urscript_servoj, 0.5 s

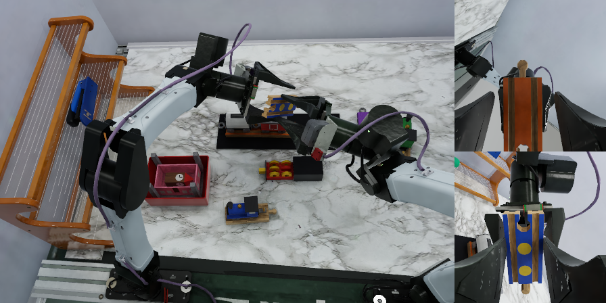R joints 32 83 38 57 -40 -45, 319 -1 257, 30 94 15, 57 -30 76, 44. L joints -21 109 87 -26 61 -83, 355 -4 229, 1 -93 -36, 60 -28 75, 70. Camera -128 5 865, 49 14 -86, 8 -99 -12
servoj([0.5529, 1.4511, 0.6646, 0.9871, -0.6978, -0.7859]) # right
rq_move(124) # right
servoj([-0.3639, 1.8953, 1.5262, -0.4514, 1.0612, -1.4494]) # left
rq_move(44) # left

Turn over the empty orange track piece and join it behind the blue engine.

servoj([0.5338, 1.4031, 0.6907, 0.9187, -0.6871, -0.7684]) # right
rq_move(255) # right
servoj([-0.2338, 1.9303, 1.6534, -0.7497, 1.1501, -1.2110]) # left
